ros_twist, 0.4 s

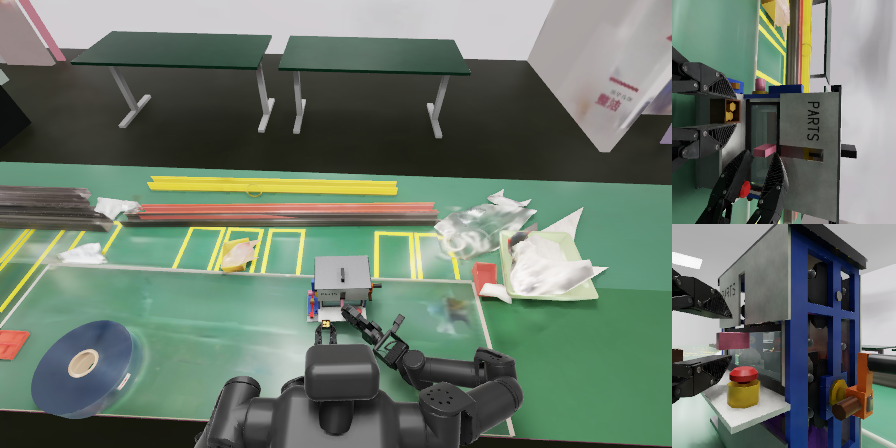R 423 -21 173, 65 76 0, 0 0 -100, 46. L 360 50 158, 97 6 -25, 6 -100 2, 32. Camera -105 0 1324, 64 2 -77, 4 -100 1

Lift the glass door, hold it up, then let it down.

right_twist: {linear: {x: 0.016, y: 0.018, z: 0.000}, angular: {x: 0.00, y: 0.00, z: 0.00}}
right_gripper: {position: 0.046}
left_twist: {linear: {x: 0.000, y: 0.000, z: 0.000}, angular: {x: 0.00, y: 0.00, z: 0.00}}
left_gripper: {position: 0.018}
